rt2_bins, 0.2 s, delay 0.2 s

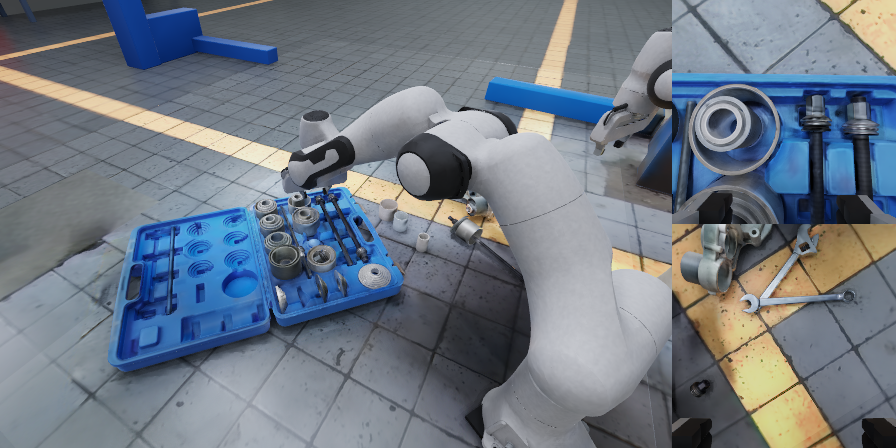R 329 -306 312, -1 1 -100, -1 -100 -1, 78. L 763 386 124, 17 -3 -98, -17 -99 0, 56. Camera -43 746 759, 66 -36 -66, -48 -88 0

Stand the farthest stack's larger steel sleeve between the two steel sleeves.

0 128 128 128 128 128 128 0 136 135 128 128 128 129 67
